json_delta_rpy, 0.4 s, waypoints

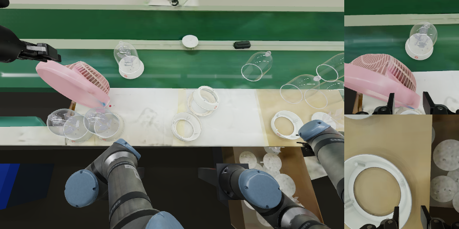R 191 -620 80, 23 3 -97, -97 0 -23, 32. L 376 361 413, 48 -2 -88, -2 -100 1, 40. Camera 77 2 758, 33 -1 -94, 0 -100 1

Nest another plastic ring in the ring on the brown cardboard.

{"right": {"position": {"x": 128.0, "y": 107.6, "z": 14.1}, "rotation": {"roll": 3.0, "pitch": 2.1, "yaw": 22.2}}, "left": {"position": {"x": 0.0, "y": 0.0, "z": 0.1}}}
